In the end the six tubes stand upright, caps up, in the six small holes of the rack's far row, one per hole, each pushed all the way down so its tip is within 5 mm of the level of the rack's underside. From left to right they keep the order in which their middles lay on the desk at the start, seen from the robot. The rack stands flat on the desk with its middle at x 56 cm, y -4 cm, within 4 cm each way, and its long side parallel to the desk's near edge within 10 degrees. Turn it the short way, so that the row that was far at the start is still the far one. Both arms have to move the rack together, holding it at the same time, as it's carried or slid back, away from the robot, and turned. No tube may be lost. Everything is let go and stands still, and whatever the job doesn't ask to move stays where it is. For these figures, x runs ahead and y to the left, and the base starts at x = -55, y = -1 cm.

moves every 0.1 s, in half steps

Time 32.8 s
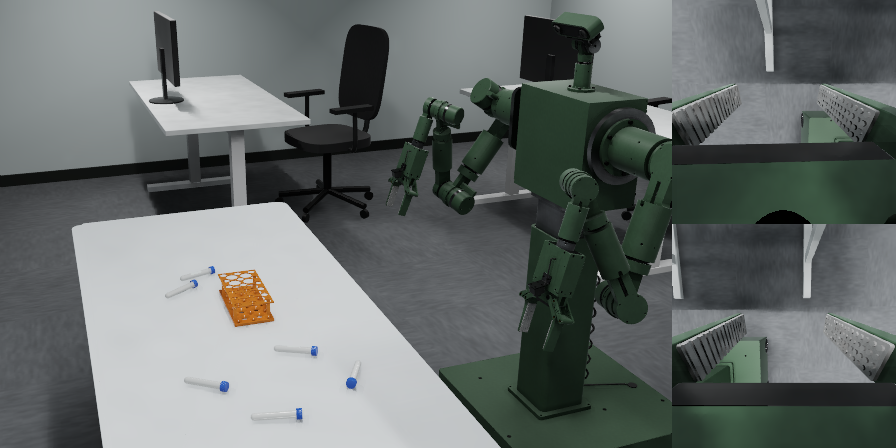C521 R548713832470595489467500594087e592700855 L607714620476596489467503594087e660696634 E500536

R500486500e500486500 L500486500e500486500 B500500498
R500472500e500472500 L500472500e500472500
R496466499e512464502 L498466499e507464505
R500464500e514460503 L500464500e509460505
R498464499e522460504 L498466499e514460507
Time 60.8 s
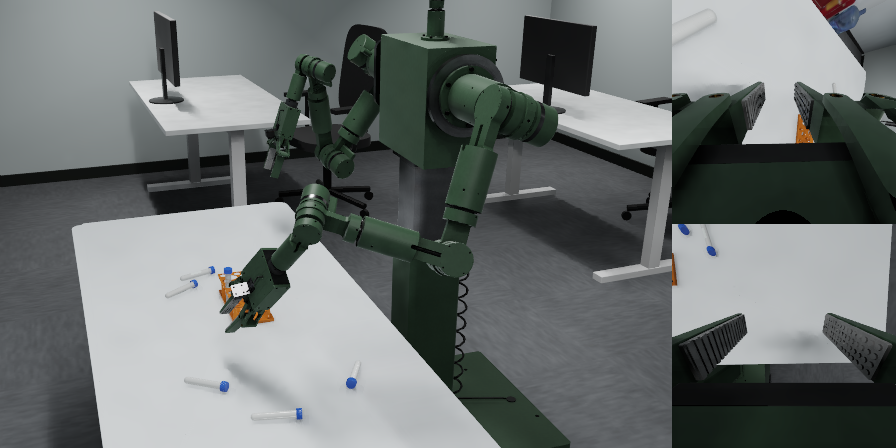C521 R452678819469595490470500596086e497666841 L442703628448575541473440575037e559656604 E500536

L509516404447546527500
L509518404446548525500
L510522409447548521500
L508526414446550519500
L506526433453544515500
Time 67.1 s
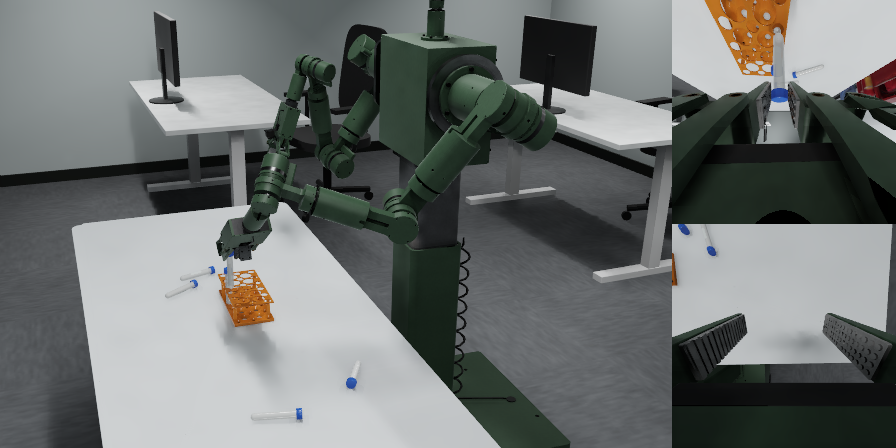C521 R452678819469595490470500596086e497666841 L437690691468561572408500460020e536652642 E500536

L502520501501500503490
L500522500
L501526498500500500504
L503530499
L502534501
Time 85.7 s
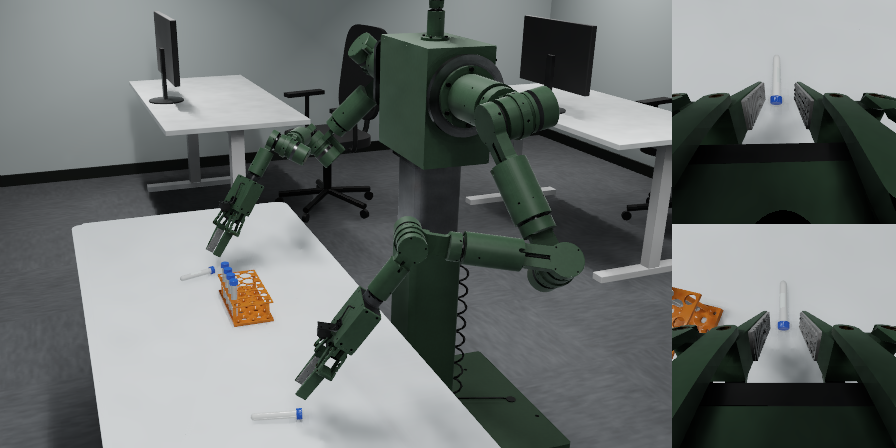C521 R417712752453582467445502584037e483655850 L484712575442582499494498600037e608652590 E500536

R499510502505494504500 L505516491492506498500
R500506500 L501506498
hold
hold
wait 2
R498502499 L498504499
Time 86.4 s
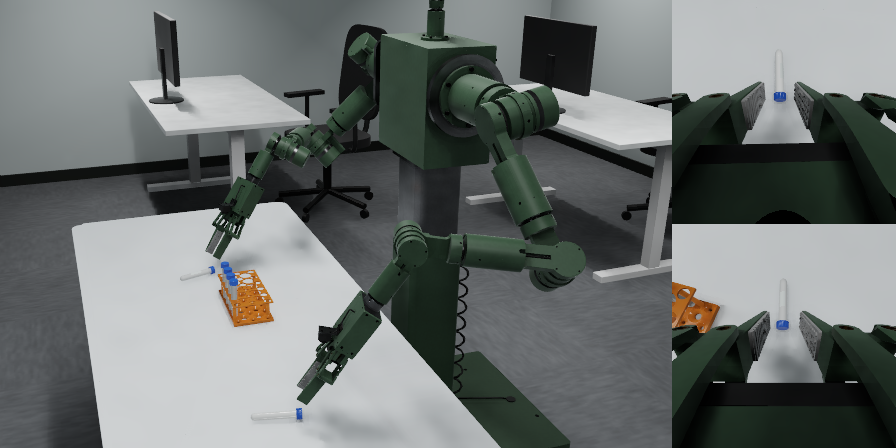C521 R416714752453582467443500582037e483655850 L484714574443582498496500600037e608652589 E500536

R499506497 L498508499
R494522492500504500500 L491522501500498500500
R489536488 L483536501
R492540491 L487540502
R497540497 L494540500500498500500
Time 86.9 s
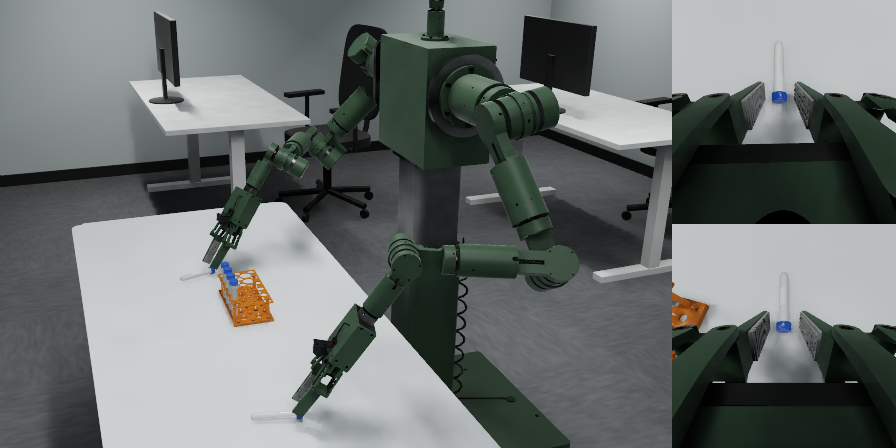C521 R415721750452582468445500583037e484656848 L482722574443582497495500600037e606654591 E500536

R500528500 L498528499
R502514501 L499512502
R500506500
hold
hold
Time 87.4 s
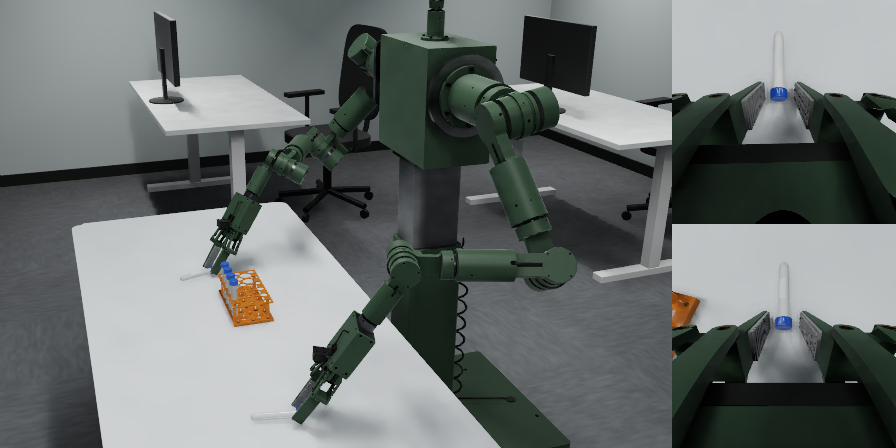C521 R415724750452582468445500583037e484657848 L482724574443582497494500600037e605656593 E500536

hold
R500500500500502500476 L500500500500500500476
R500500500500502500476 L500500500500500500476
R500498500500500500483 L500500500500500500483
R500498500500500500494 L500500500500500500494
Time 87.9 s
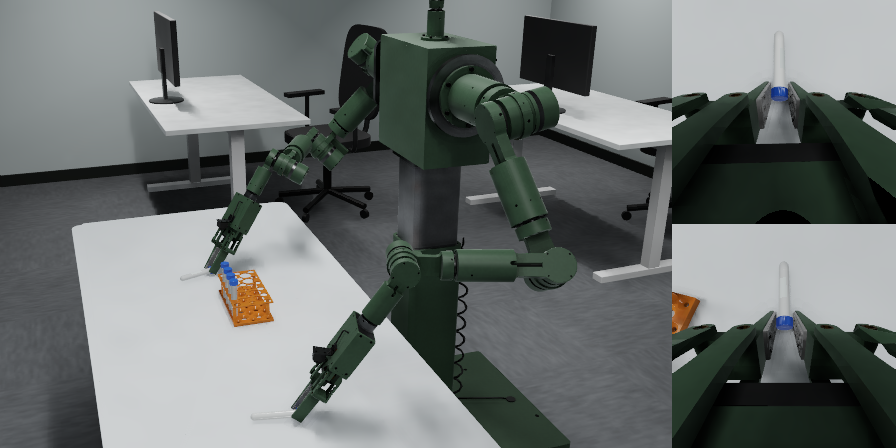C521 R415725750452582468445500584020e484657847 L482724574443582497494500600020e605656593 E500536

R500498500500500500493 L500500500500500500493
R500498500500500500493 L500498500500500500493
R500492500 L500490500
R500486500 L499484502
R501464496494504498490 L492460518508494501490
R502444492489508494490 L485438533516488503490
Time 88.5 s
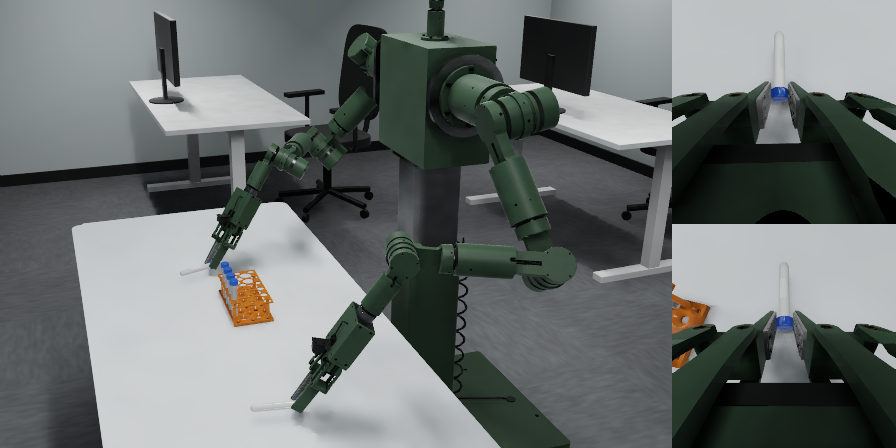C521 R415719749453582467447503585020e484656848 L481719577443582498491496600020e604656593 E500536

R505438485475520486504 L474434555532478506504
R506436481462530480500 L468438574544468506500
R510444480460534475500 L463442583549466503490
R511450478459534470490 L462448587552468502490
R512456476461532464490 L461452588551468497504
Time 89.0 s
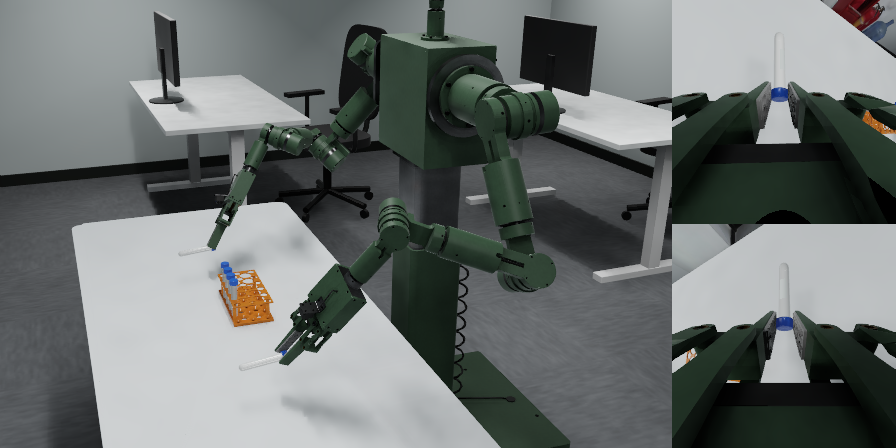C521 R417704744460578452478542588020e487659848 L473704598439578516464455582020e595661598 E500536

R510460476462532463504 L461456588552468494500
R510462474462532461500e517516478 L461460590553470492500
R512464475464530455500e515514473 L461464590552470487500
R513466473467530452490 L461466590552472483500
R511468472470530450490 L461466590553472479500
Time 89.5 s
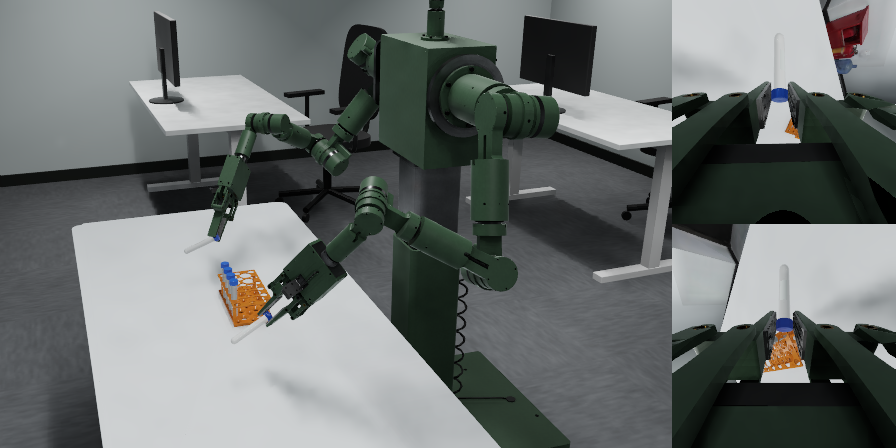C521 R421695737475573437527568568020e489661842 L463695622442573536437432537020e579664607 E500536

R512470470473528447504 L461468590552472477500
R511472472475528446500 L462470593550474474500
R510474470480526445490 L462474593548476469500
R512476470483524442490 L461476590547478465500
R512476468485524441504 L461476590546478462500
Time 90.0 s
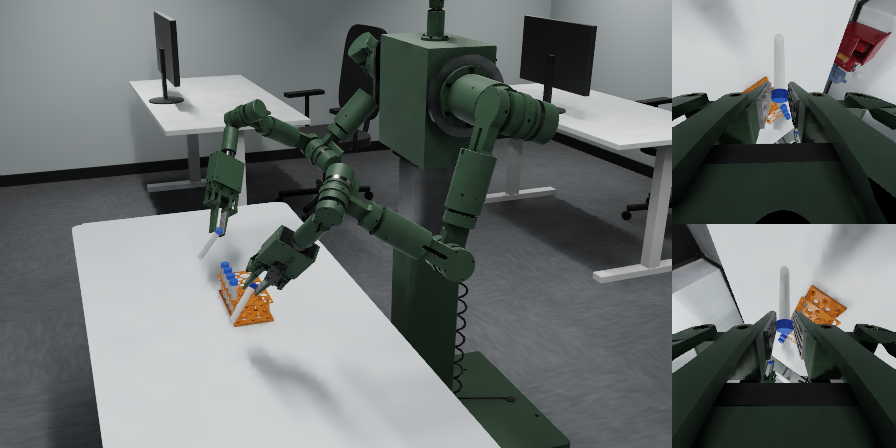C521 R424689729496568426575551543020e485658833 L453689647452568556415449489020e559662618 E500536

R510480468490524440500 L463478591544478460500
R511484466494522439500 L465484590541478456490
R513488466499520439490 L464486587538480453490
R510494468501516450490 L470492574530484459504
R508498469502512461504e482472458 L474498561524488466500
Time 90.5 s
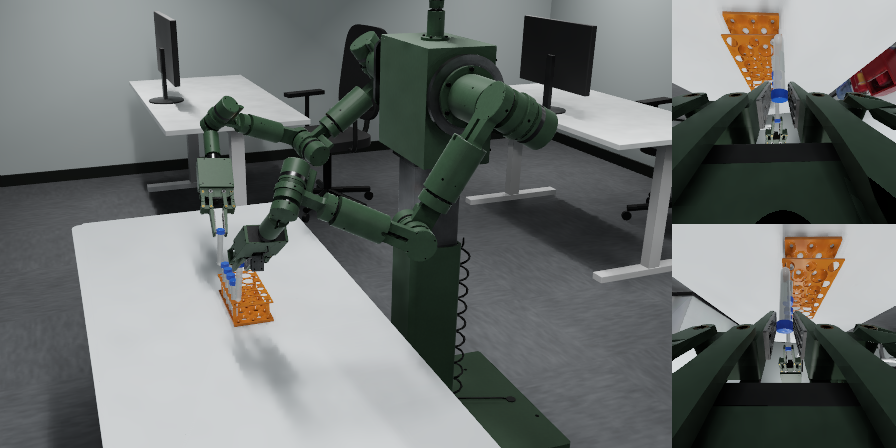C521 R427687721516563424597505525020e477651823 L445687669467562571408494462020e543655627 E500535

R507500477500506479500e493484470 L483502539512494481500
R505500483 L491500520503498497490
R502502494500500500490 L497502510
L499500504501500498504
R500500500500500500504
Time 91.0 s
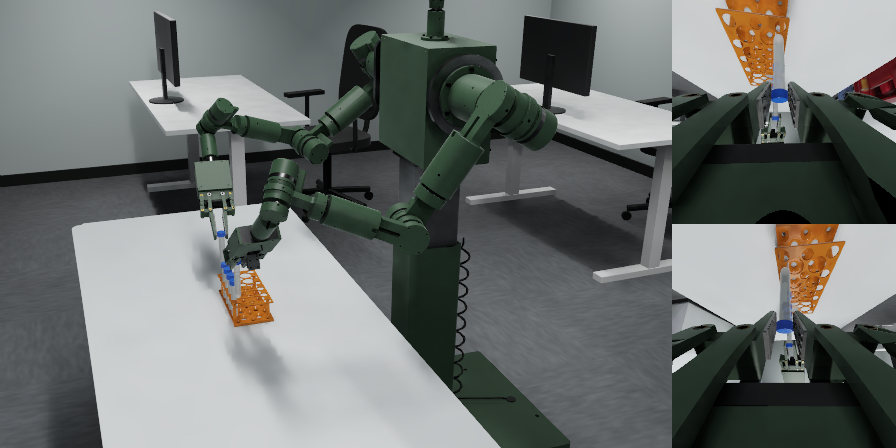C521 R428687718518562423597500523020e477649819 L443687673469561573408500460020e540653629 E500535

hold
L500500500500500500490
R500498500500500500490
R499512502 L498510499499500502504
R497524501501500503504 L496520499
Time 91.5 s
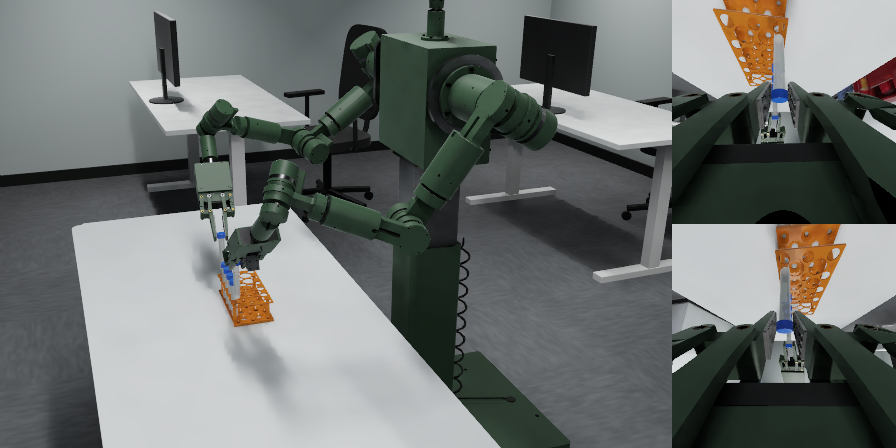C521 R428689718518562423597500523020e477650819 L442689673468561572408499460020e540653629 E500535

R499526502 L498524499
R502522501 L500522500500500500490
R500522500500500500490 L502522501
R500524500 L500526500500500500504
R502530501500500500504 L500532500
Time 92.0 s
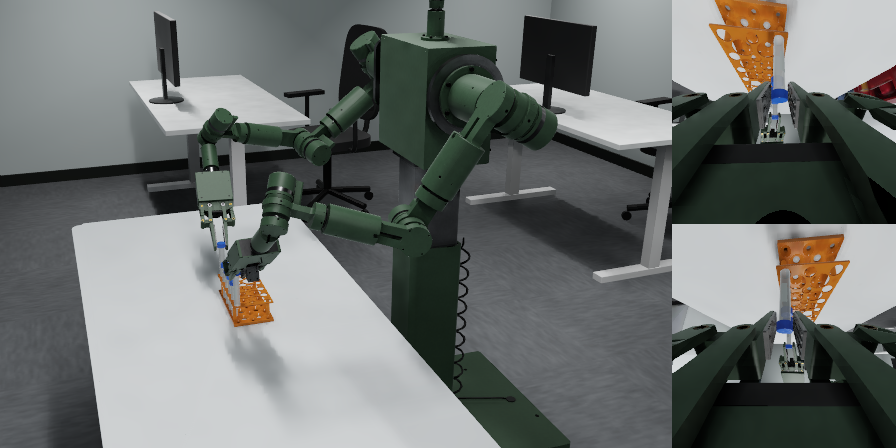C521 R428696719518562424597501523020e478651819 L442695673468561572408499460020e541654629 E500535

R502536501 L501534498
R500536500 L501534498500500500490
R500532500500500500490 L502534501
R502522501 L502524501500500500504
R502516501501500498504 L500516500
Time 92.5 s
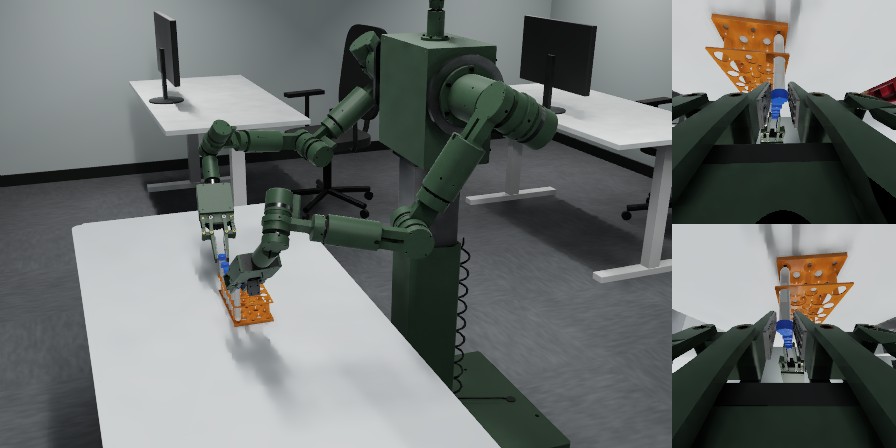C521 R428704719518562424597501523020e479652819 L442703673468561572408499460020e542655630 E500535

R500512500 L500512500
R498506499 L501508498
R500502500
L500500500498500499490
L500500500497500501504
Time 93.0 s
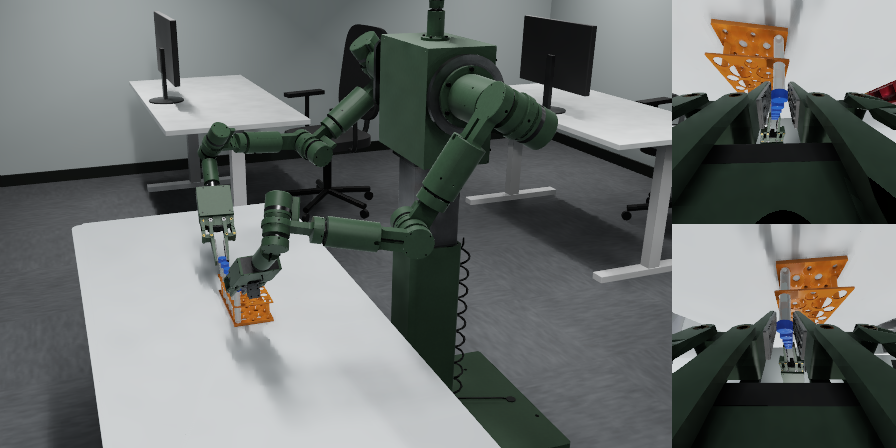C521 R428705719518562424597501523020e479652819 L442705673468561572408499460020e542655630 E500535

R500500500500500500490
R500500500500500500504
hold
R500500500500500500521 L500500500500500500516
R500500500500500500521 L500500500500500500516
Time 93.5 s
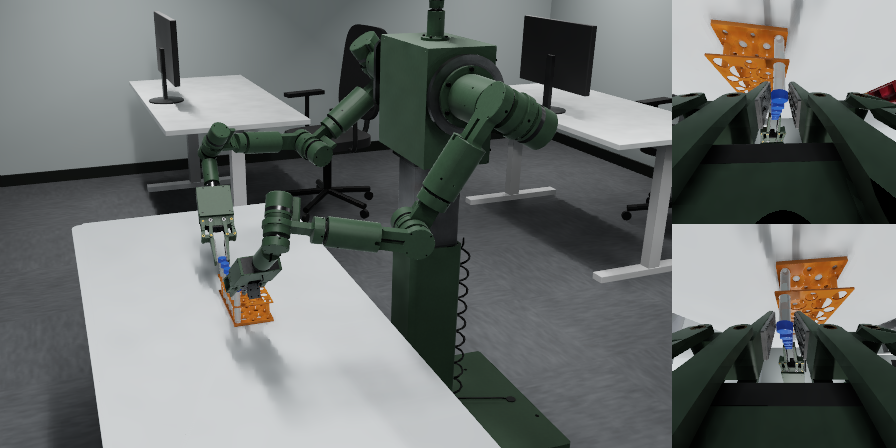C521 R428705719518562424597501523029e479652819 L442705673468561572408499460026e543655630 E500535

R500498500500500500517 L500498500500500500513
R500498500500500500505 L500498500500500500505
hold
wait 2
R498494506 L502494494
R498488512 L506488489
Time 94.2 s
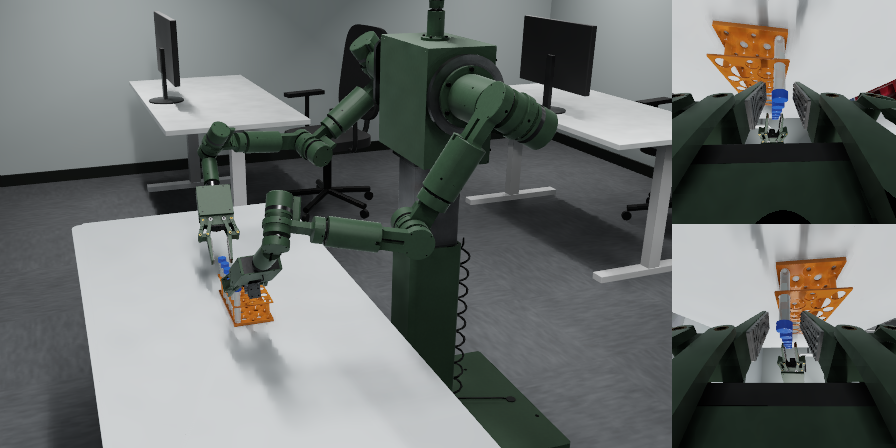C521 R428705720518562424597501524039e480653820 L443704672468562572408499460033e544657630 E500535

R502478521498494520500 L514478483491504516500
R504470528494488538500 L521470479483508532500
R511478525496478560500 L526478490468512549500
R515484517498472579500 L526486498451516562500
R520490510503468583500 L527492507443520562500
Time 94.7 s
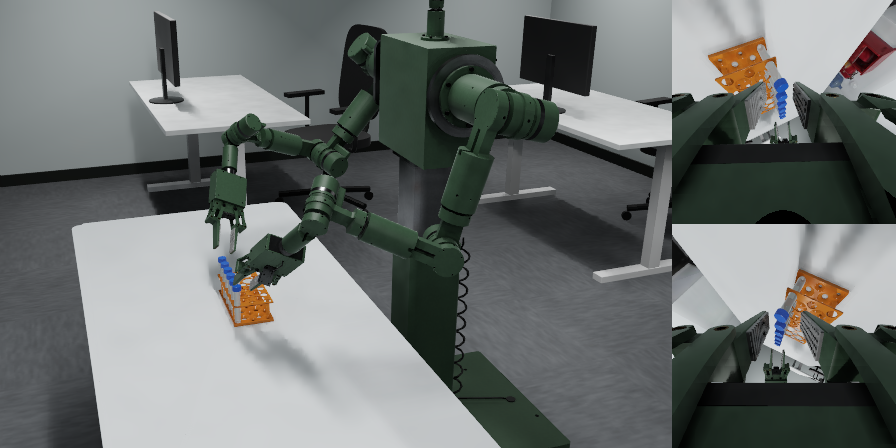C521 R429699725498565424577549540039e491662830 L447698669448564557416451479033e561667633 E500536

R523496507509468583500 L526498510438520556500
R522498503516466583500 L522500516432520548500
R523502499523464581500 L524504518426522541500
R523504499530464579500e539514515 L521504519423524532500
R524506497536464577500e532510510 L519506519421524525500
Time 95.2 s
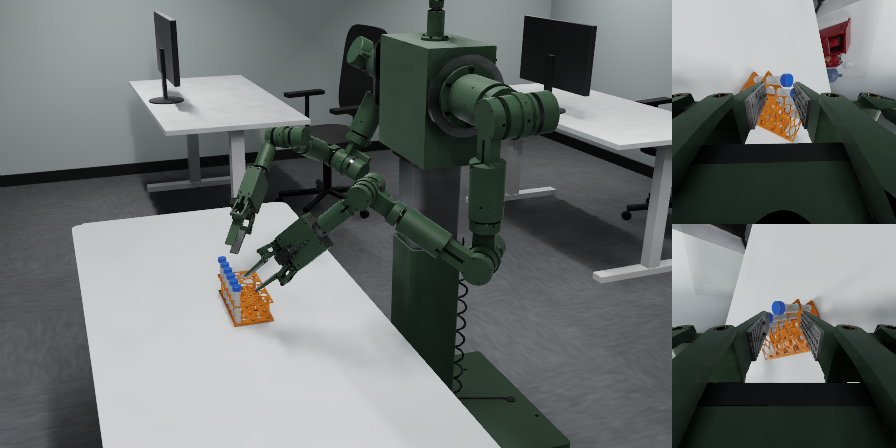C521 R434699725470568433506572569039e503668838 L453698672430568523444428541033e578674639 E500536

R522508490540464572500 L514506521419526518500
R519510492545462569500 L514512521417526509500
R518512491551462564500 L511510518418526499500
R514514488556462560500 L507512517418526493500e453488556
R509516486550466547500 L498512514432524489500e462488568
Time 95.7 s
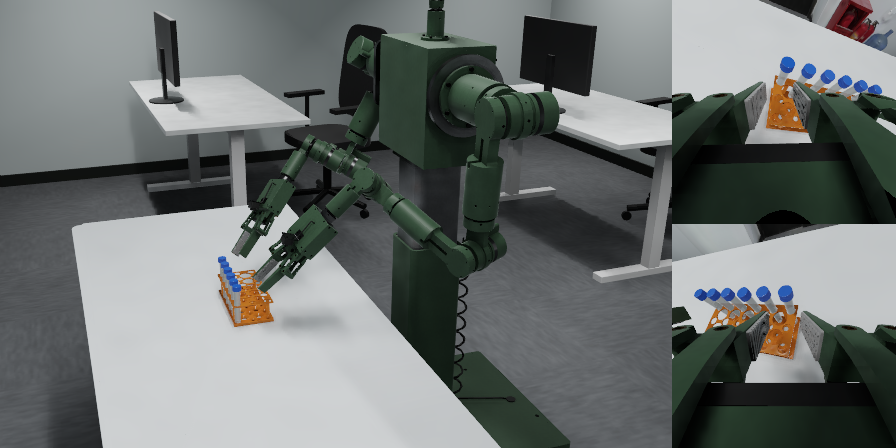C521 R438702723449571451447520583039e501667835 L456702676430570487463480591033e572673647 E500536

R502516488541472536500 L498518512446518485500
R499512491523486520500 L494512506471510493500
R496510492506496506500 L491508503492504498500e512498535
R497506497 L496506499e519502531
L502504501
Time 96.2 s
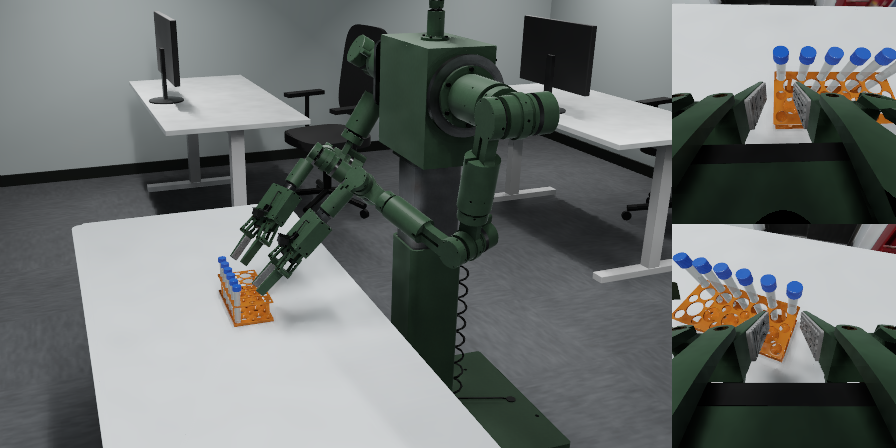C521 R438705721444570456438500579039e497665831 L455705677433571478469500595033e569672655 E500536

hold
hold
R500502500 L500502500
R500506500 L500506500
R498518499 L498518499e526502525
R498530499 L496530499e533504529
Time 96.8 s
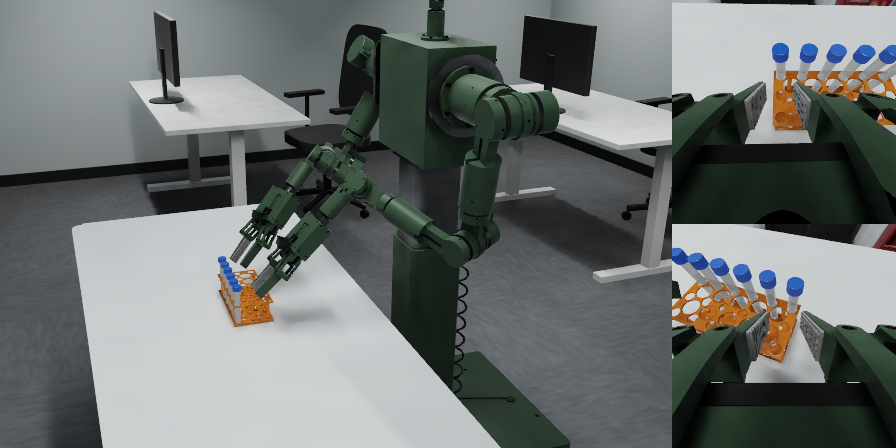C521 R438708721444570456438500579039e498665832 L454708677433571478469500595033e571672658 E500536

R497534501 L500538500500502500500
R499534502 L501536498
R500522500 L503524497e519500519
R500512500 L501512498e520498529
R500504500 L502506501
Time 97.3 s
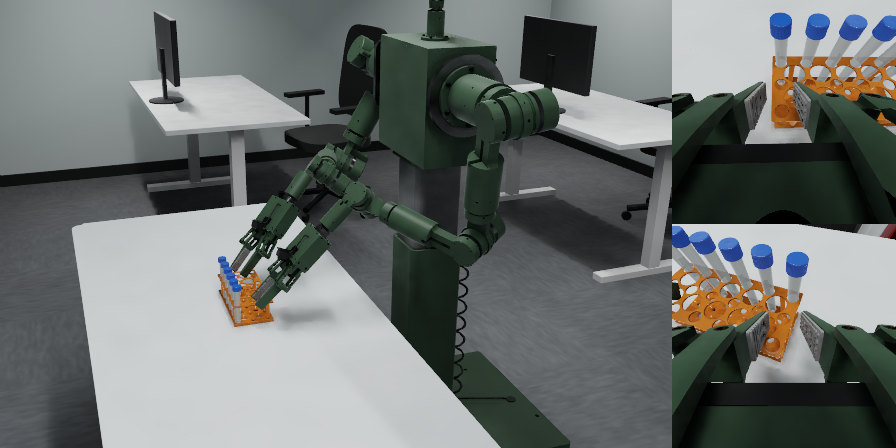C521 R437714721444570456438500579039e499666833 L454714677432571479470500595033e576673661 E500536

hold
hold
hold
R500500500503500499477 L499500502498500499477
R500500500503500499477 L500500500500500500477
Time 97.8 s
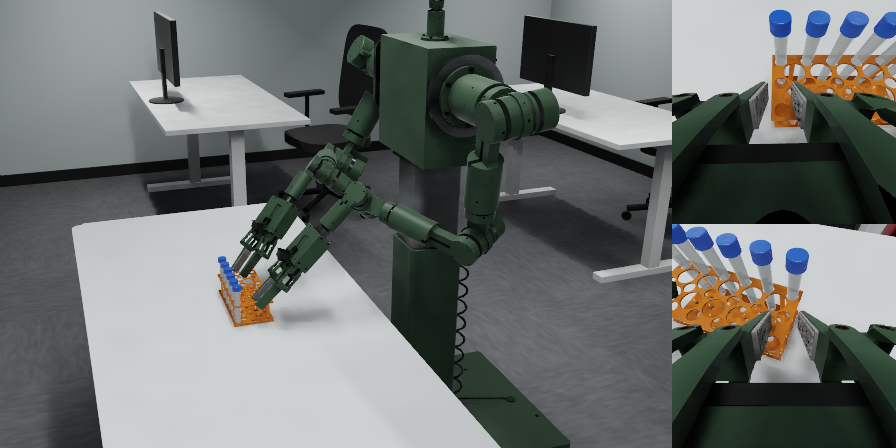C521 R437714721444571457439500579029e499666832 L454714677433571479470500595023e576672661 E500536

R501498498500500500483 L500498500500500500483
R502500501500500500493 L500500500500500500494
R500500500500500500493 L499500502500500500494
R500500500500500500493 L500500500500500500494
L500498500500500500504
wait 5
R500494500 L500496500
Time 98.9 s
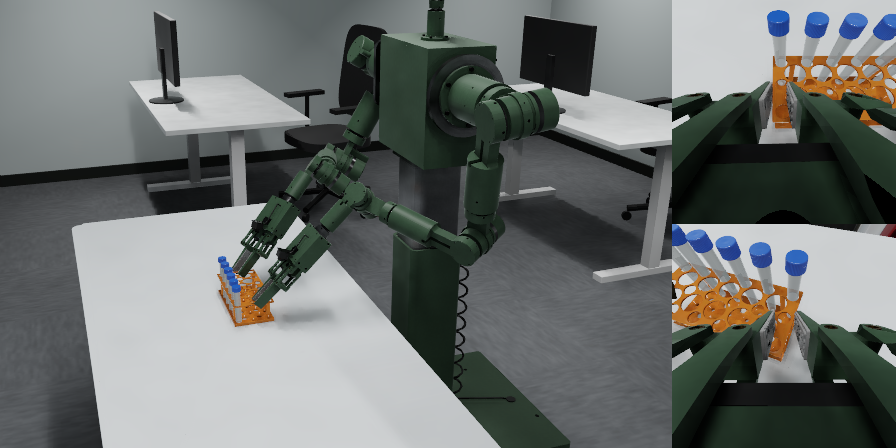C521 R437714721444571457439500579024e499666832 L454714677433571479470500595017e576672661 E500536

R500490500 L500492500
R497486497 L497488497
R494484494 L493484496e503494524
R480488485 L480488485e495492523
R466492475 L470494476
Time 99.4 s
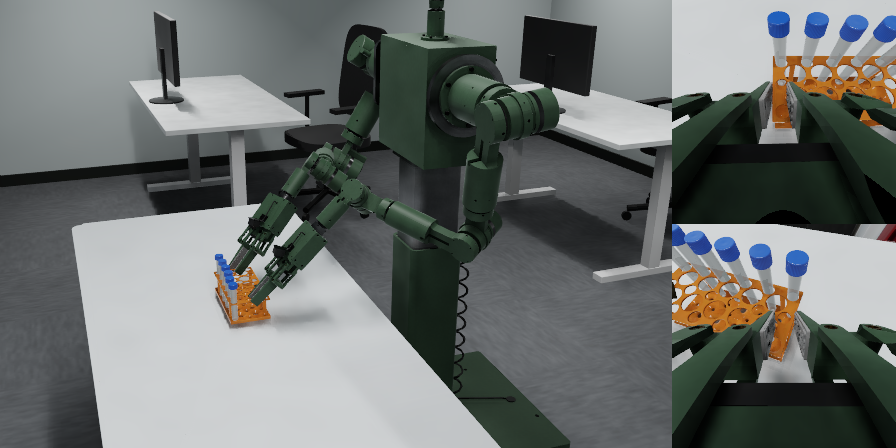C521 R434712719444571457439501579024e496664829 L451712675433571479470500595017e575671664 E500536

R454494466502498501490 L456494467
R446496460 L447496462
R442494458 L444496459500498500500
R440494458499498502490 L444496459
R441496456 L444496457
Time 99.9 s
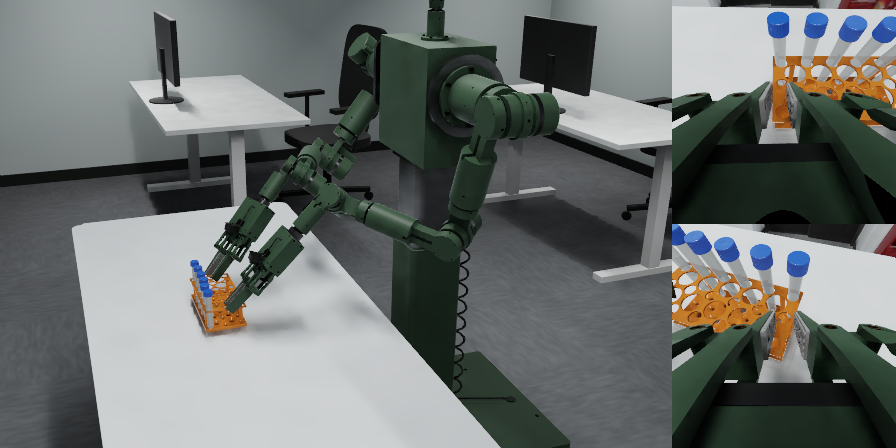C521 R420712709445571456438500578023e489658819 L437712664433571478469500595017e564669660 E500536

R442496458500498500504 L444496457
R442494458 L444496459498498499500
R442494458 L444496459
R451496463 L453498464
R461500471 L461500471
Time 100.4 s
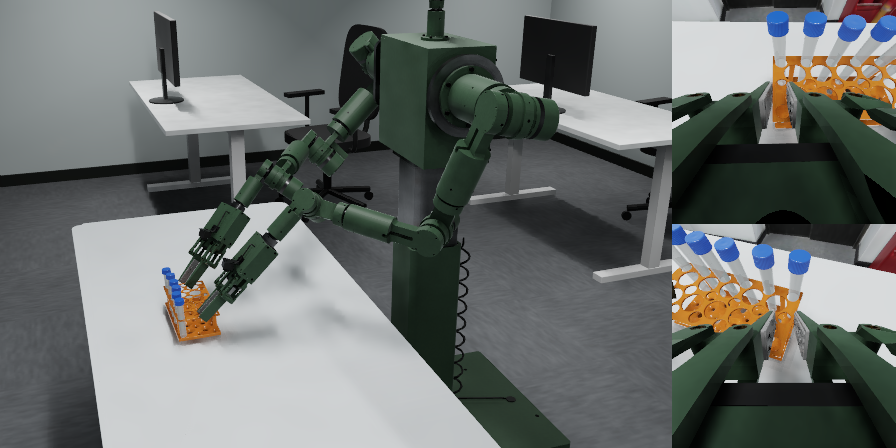C521 R406712698446571456437500578023e484649807 L423712654433571477468500595017e553664655 E500535

R476502482 L476502482
R488504490 L488504490
R495506496 L495508496
R498506499 L498508499
R500504500 L500504500
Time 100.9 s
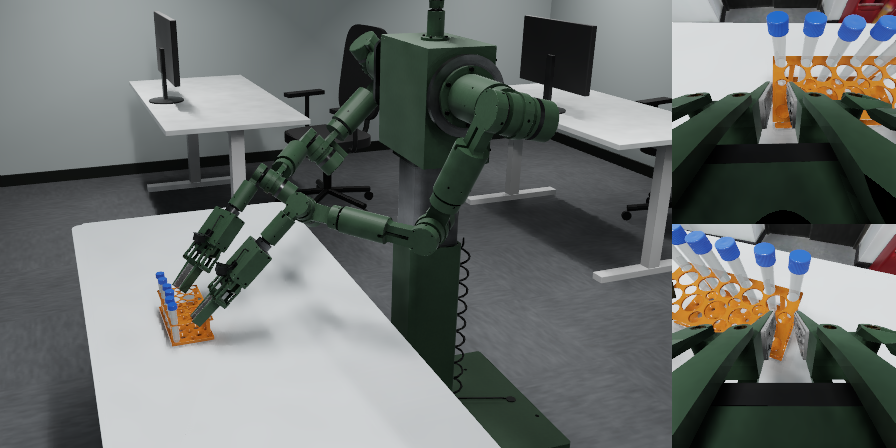C521 R403714697445571456437500578023e484647804 L421714653433571477468500595017e551663654 E500535

R501502498 L502504501
L502502501
hold
hold
hold
R500500500500498500519 L500500500500500500519
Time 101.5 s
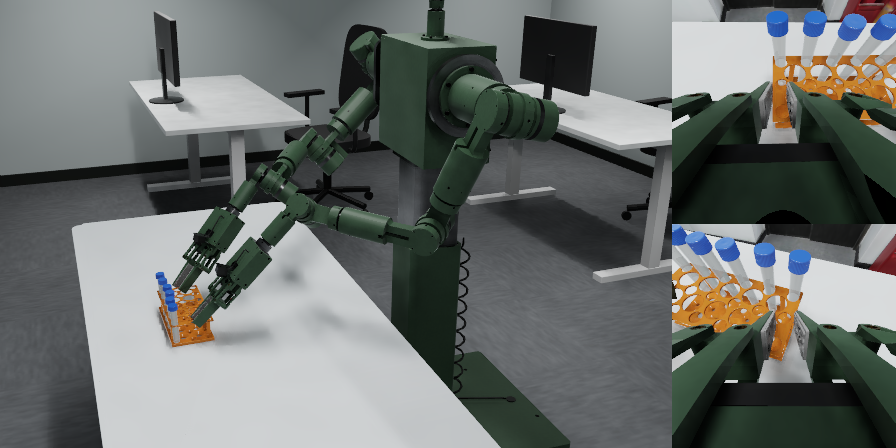C521 R403714696445571456437500578023e484647803 L421714653433571477468500595017e551663654 E500535

R500500500500498500519 L500500500500500500519
R499500502500500500515 L500498500502498501516
L500498500502498501505
hold
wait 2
R500492500 L500494500
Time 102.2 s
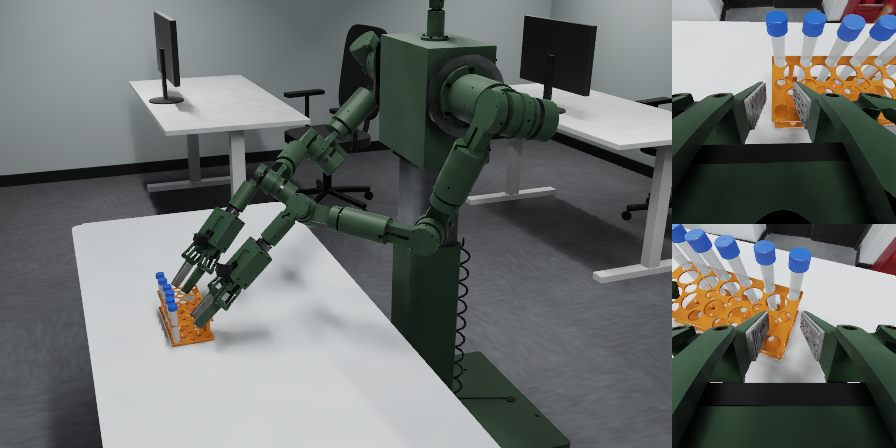C521 R404714697446571455436500577040e484648804 L421714653433571477467500595033e551663654 E500535

R500488500 L500488500
R502464507 L507464498
R506442514 L515444499
R514434534 L537436497
R523432553 L559432493
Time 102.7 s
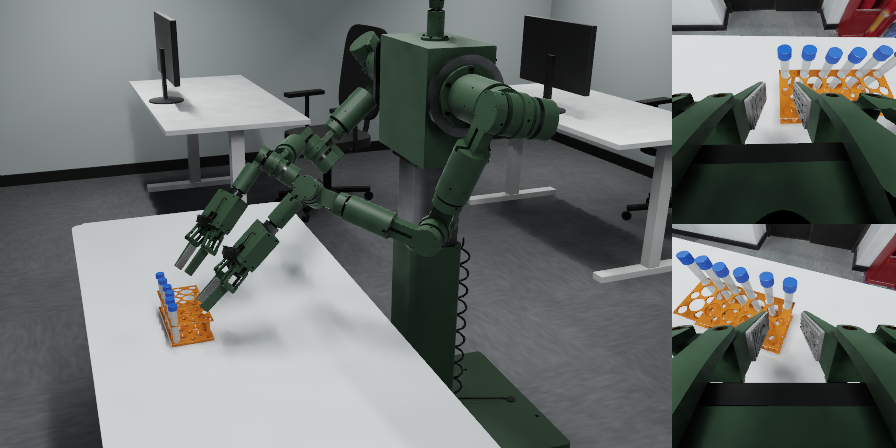C521 R406701702446571456437500577040e481648810 L427701652433571477467500594033e554665655 E500536

R524450558 L563450493
R523466553 L559468493
R514484536 L537484495
R505494518 L517494499
R502496507 L506498500
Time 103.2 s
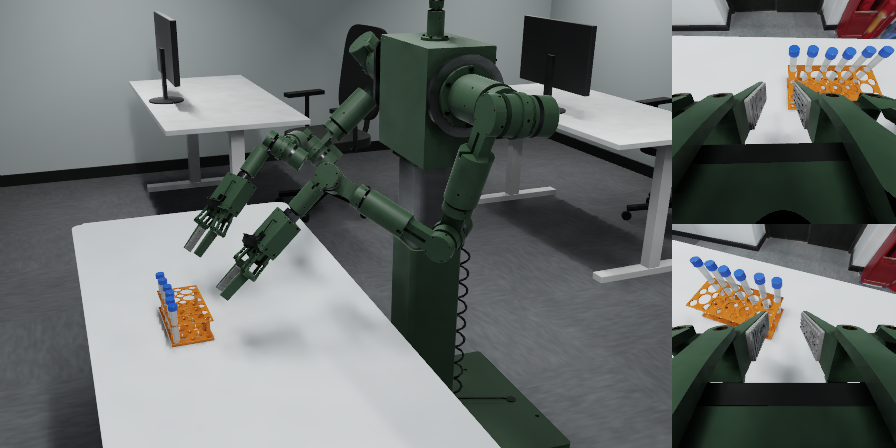C521 R410695712446571455437500577040e480652820 L437695650433571477467499594033e560668656 E500536

hold
hold
hold
hold
hold
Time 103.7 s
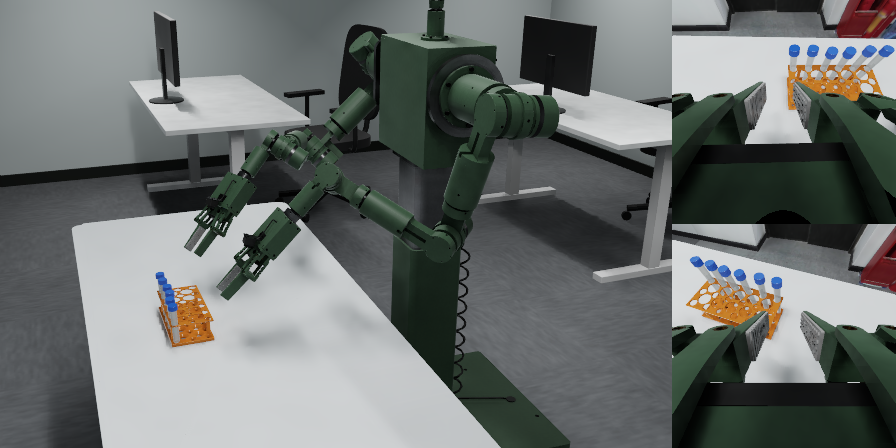C521 R410695712446571455436500577040e480652820 L437695650433571477467500594033e561668656 E500536

hold
hold
hold
hold
hold
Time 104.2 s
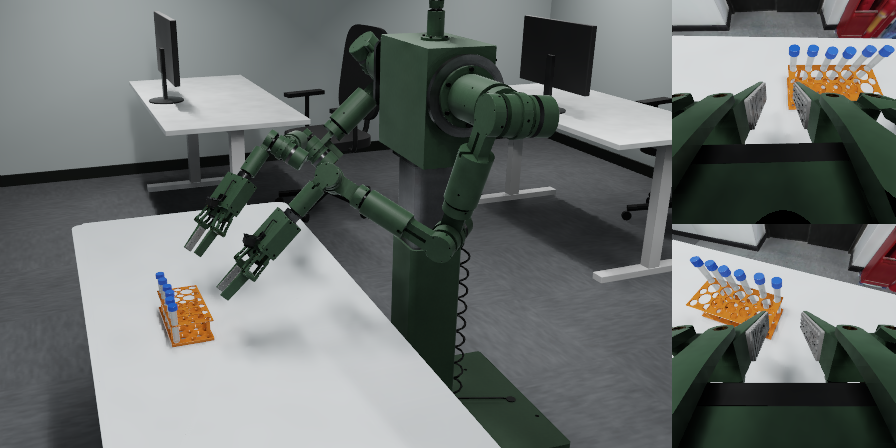C521 R410695712446571455436500577040e480652820 L437695650433571477467500594033e561668656 E500536

hold
hold
hold
hold
hold
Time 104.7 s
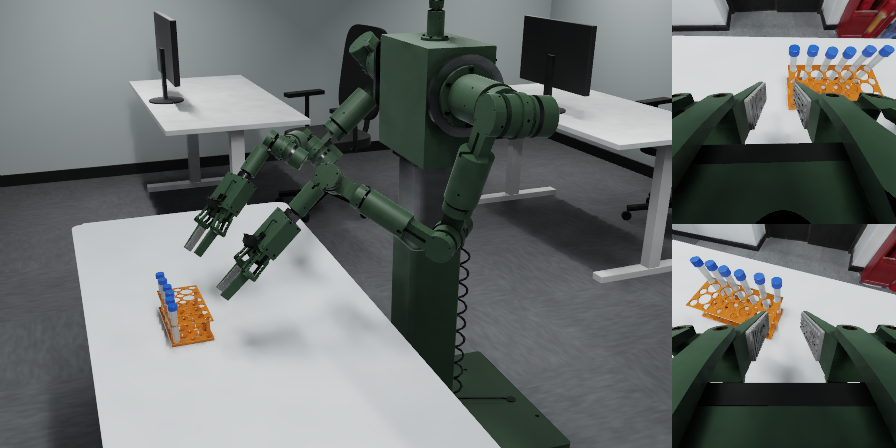C521 R410695712446571455436500577040e480652820 L437695650433571477467500594033e561668656 E500536

done
